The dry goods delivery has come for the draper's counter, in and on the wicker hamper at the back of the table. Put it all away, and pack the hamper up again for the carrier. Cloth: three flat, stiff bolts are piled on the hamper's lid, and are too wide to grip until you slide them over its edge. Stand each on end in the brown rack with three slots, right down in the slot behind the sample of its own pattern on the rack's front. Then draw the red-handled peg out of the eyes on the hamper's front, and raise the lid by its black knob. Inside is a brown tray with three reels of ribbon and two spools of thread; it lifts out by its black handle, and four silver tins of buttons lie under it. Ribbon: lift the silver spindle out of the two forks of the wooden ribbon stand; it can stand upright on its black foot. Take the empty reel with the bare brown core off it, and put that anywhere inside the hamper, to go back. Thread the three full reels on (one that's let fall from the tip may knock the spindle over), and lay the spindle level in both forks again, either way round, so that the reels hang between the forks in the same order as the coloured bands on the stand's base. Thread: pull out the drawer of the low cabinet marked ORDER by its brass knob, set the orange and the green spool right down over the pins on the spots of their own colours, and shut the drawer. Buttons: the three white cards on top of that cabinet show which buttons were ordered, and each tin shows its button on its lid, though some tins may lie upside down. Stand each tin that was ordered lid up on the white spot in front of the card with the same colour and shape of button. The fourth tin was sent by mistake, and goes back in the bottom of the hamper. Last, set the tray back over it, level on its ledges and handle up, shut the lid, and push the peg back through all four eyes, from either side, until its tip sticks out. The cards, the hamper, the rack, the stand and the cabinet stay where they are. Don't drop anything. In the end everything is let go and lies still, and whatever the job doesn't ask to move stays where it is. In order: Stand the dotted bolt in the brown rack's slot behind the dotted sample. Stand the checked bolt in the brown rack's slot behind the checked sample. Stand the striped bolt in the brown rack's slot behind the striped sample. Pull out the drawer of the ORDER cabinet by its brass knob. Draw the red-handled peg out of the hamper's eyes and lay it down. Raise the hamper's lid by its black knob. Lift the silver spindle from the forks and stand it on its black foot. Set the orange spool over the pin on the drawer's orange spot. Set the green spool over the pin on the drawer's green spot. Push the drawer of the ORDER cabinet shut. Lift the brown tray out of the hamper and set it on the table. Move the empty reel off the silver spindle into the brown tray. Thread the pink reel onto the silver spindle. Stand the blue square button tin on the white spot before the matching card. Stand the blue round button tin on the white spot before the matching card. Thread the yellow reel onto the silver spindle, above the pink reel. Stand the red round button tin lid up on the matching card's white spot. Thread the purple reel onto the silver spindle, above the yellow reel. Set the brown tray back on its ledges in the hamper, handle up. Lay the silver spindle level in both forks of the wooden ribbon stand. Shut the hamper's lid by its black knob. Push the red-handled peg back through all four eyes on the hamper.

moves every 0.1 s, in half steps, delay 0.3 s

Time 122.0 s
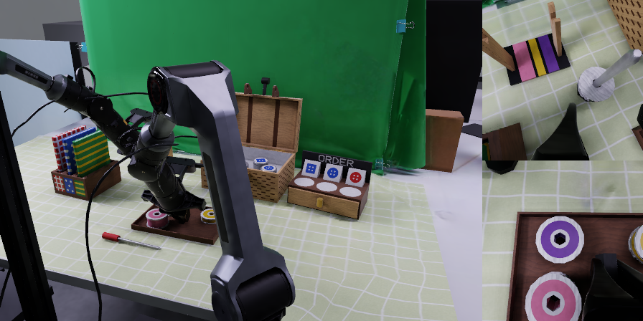C524 R464621443517585550595499469012 L439604482537582543574502432065

R492500498
R493500500
R493500500
R494500499
R494500499
R493500500
R494500499
R494500499
R496500501
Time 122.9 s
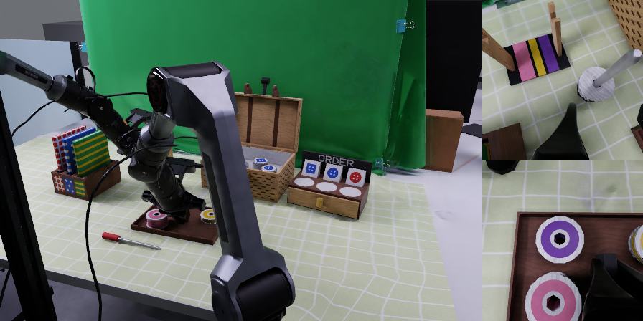C524 R464622444517585550595499469012 L439604482537582543574502432065

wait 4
R500500500500502500515 L512514511502500499500
R500500500500502500515 L522528521502500496500
R500500500500500500512 L530540530502500496495
R504498499 L532542532503500498495
